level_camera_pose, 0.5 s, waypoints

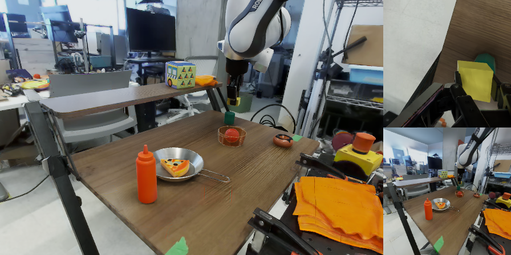R 169 199 783, 12 94 32, -35 34 -87, 37. Camera 293, 2 38 93, 100 -6 0
R542550446512594532465534413037

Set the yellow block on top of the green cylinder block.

R539550445513595530464532413000
